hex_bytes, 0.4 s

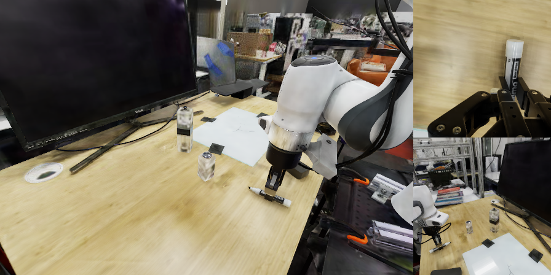R 194 403 388, 0 100 0, -50 0 -87, 16. Camera 416, 3 52 85, 100 -5 0

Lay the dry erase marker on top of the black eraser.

8077CA6AC800803834FFE
